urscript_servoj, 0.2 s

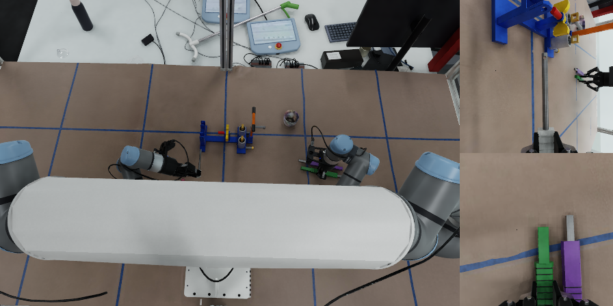R joints 41 -89 100 -61 117 -18, 407 -455 15, 1 2 -100, 98 -22 1, 23. L joints -29 -111 -83 -178 -118 -95, 350 107 107, -2 -82 -58, -1 -58 82, 22. Camera -153 -25 1505, 40 -1 -92, 2 -100 1
servoj([0.7230, -1.5565, 1.7368, -1.0726, 2.0424, -0.3183]) # right
rq_move(188) # right
servoj([-0.5050, -1.9360, -1.4472, -3.1106, -2.0552, -1.6499]) # left
rq_move(191) # left

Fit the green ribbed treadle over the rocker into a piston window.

servoj([0.7416, -1.5607, 1.7825, -1.1269, 2.0618, -0.3386]) # right
rq_move(254) # right
servoj([-0.5065, -1.9353, -1.4454, -3.1127, -2.0558, -1.6503]) # left
rq_move(254) # left
